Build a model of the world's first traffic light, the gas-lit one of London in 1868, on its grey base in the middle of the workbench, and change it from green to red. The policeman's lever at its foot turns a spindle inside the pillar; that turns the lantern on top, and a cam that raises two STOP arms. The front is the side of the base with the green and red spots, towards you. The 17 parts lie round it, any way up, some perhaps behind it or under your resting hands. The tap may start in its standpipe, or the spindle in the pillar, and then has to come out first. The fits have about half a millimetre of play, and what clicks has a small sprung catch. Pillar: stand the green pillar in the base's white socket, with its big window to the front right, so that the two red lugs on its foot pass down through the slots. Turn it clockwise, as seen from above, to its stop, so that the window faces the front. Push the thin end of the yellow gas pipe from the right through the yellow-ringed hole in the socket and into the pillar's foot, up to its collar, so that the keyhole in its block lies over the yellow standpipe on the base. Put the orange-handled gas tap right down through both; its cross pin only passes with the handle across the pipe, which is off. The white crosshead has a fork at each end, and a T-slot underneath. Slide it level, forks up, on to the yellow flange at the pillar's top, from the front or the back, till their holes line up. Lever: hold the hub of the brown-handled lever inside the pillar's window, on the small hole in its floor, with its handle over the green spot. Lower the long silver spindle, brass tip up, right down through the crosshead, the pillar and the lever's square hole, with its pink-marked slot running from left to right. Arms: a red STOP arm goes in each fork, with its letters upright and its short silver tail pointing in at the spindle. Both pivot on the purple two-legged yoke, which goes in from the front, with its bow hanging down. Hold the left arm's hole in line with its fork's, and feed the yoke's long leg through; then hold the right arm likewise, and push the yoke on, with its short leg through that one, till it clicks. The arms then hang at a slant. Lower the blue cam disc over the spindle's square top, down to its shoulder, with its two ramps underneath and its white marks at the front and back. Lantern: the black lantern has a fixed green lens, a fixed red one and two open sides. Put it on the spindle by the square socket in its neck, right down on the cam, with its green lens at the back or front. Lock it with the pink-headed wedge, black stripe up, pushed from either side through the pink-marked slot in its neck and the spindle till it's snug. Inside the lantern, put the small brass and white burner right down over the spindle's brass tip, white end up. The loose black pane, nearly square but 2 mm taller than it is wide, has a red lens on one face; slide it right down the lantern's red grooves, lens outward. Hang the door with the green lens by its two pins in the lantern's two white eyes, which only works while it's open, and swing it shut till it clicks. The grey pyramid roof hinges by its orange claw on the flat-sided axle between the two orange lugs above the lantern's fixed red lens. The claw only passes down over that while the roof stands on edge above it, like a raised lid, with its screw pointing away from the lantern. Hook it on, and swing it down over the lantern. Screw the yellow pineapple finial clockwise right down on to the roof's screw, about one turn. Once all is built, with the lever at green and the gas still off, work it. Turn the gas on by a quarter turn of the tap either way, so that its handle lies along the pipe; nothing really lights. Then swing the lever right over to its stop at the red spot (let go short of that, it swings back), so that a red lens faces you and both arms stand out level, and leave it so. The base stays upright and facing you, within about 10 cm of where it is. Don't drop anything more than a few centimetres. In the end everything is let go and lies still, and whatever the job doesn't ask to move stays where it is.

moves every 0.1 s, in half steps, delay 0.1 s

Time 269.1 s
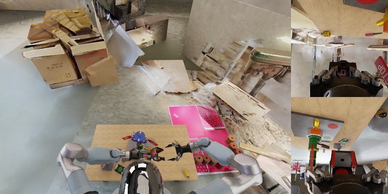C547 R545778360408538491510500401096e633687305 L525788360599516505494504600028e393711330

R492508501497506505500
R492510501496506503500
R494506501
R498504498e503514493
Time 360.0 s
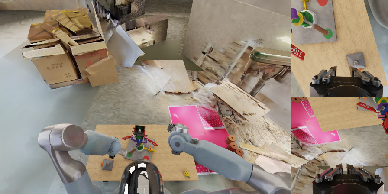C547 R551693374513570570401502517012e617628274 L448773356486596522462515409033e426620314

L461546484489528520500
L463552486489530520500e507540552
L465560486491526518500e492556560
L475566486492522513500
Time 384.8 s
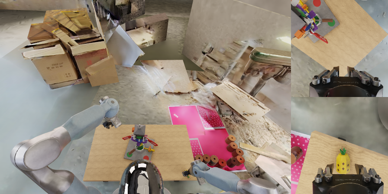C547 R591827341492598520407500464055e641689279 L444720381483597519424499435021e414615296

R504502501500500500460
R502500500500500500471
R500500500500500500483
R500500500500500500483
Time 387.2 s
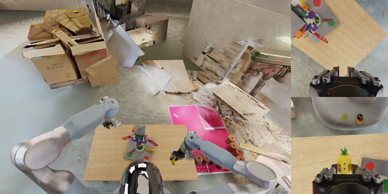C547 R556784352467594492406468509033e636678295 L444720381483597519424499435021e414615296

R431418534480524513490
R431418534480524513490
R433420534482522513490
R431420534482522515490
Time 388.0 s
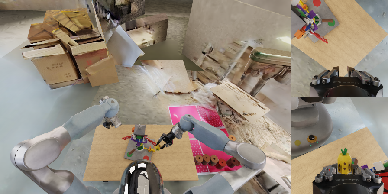C547 R525750362441578480426458552033e626664311 L444720381483597519424499435021e414615296

R430420530480524515490e484498523
R436428529480524515490e487504520
R438436529479522518490
R448448531478522516490
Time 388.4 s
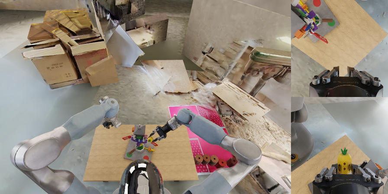C547 R511734368428567480442459571033e622663316 L444720381483597519424499435021e414615296

R455454534478524516490
R463462533478524516490
R466468530478524516490
R473474531477524518490
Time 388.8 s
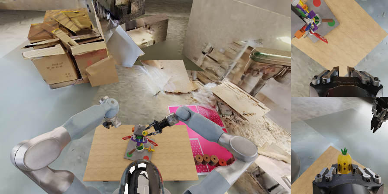C547 R502725375418555484461466586033e620663319 L444720381483597519424499435021e414615296

R477480530477524518490
R481484534476526516490
R481482534478524516490
R481482532478524516490
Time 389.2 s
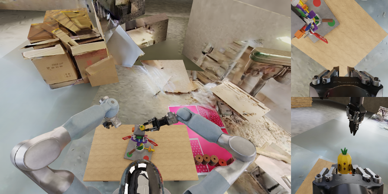C547 R498720382409541492481478596033e620666319 L444720381483597519424499435021e414615296

R481484532477524518490
R480486526478520516490
R483492519482518513490
R484490515486514511490
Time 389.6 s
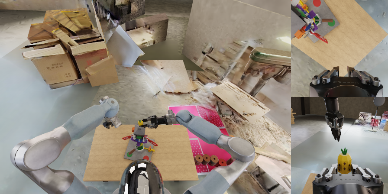C547 R494717389405530503500492600033e621669320 L444720381483597519424499435021e414615296

R490504504491506506490
R494510501497502505490
R494512499
R494512499496502503490
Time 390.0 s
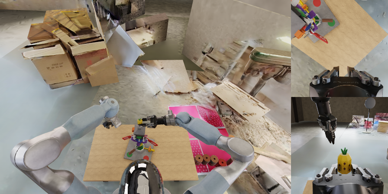C547 R493717391404526506506498600033e621671320 L444720381483597519424499435021e414615296

R496512501
R496514499
R496512499498502500490
R498506498
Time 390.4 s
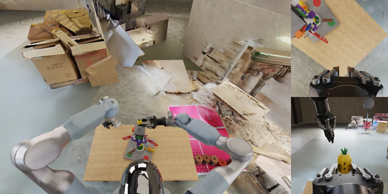C547 R493719392404525507507499600033e621672321 L444720381483597519424499435021e414615296

R497502494
R497502496
R497502496
hold
R497502496
R497502496
R497502496
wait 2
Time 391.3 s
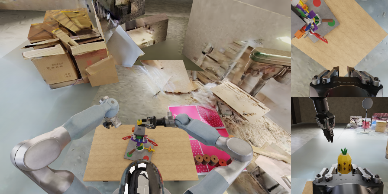C547 R492720391404525508508499600033e621672321 L444720381483597519424499435021e414615296

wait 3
R500500500498498502490
R500500500499498504490
R503498504501500506490
R502496502501500506490
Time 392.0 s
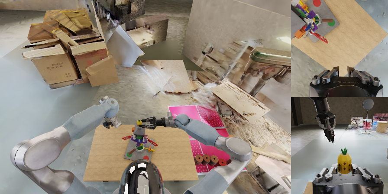C547 R492721391403524507507500600033e621673321 L444720381483597519424499435021e414615296

R502500502
R503502504
R503504504
R502504502
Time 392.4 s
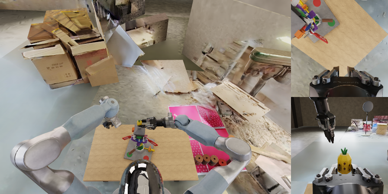C547 R492721391403522507507500600033e621674321 L444720381483597519424499435021e414615296

R500508500
R500510502
R502514502
R503514504
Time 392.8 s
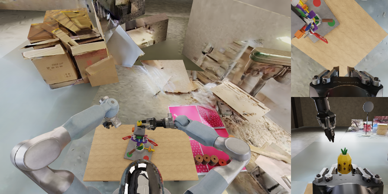C547 R492723391403521506507500600033e621674322 L444720381483597519424499435021e414615296

R503514504
R503514504
R503514504
R502514502
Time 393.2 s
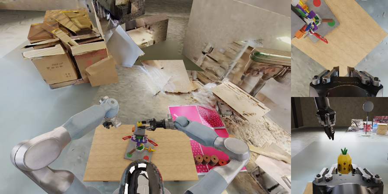C547 R492725391403521506507500600033e621675322 L444720381483597519424499435021e414615296

R502512502
R502514502
R500516502
R500516502
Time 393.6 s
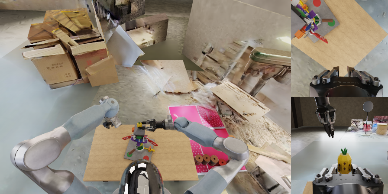C547 R492728391403521507507500600033e620676323 L444720381483597519424499435021e414615296

R502512502
R502506502
hold
hold
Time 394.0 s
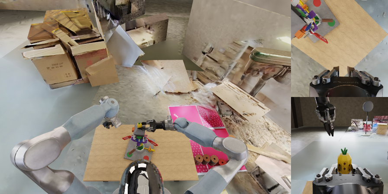C547 R492729391403521507507500600033e620677323 L444720381483597519424499435021e414615296

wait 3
R502502502500516500490
R503502504500530500490
R498504490498532500490
R498504490498532500490
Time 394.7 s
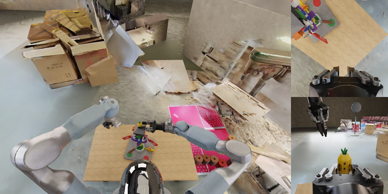C547 R493729393405521522522499598033e624677319 L444720381483597519424499435021e414615296

R498504488498534500490
R498504488498534498490
R498504488498532498490
R498504488498532500490
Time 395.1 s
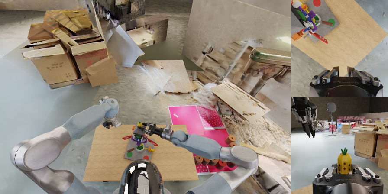C547 R493729394414521546547499588033e627677314 L444720381483597519424499435021e414615296

R496504490498532500490
R496504488498532500490
R496504488498532500490
R496504490498532500490
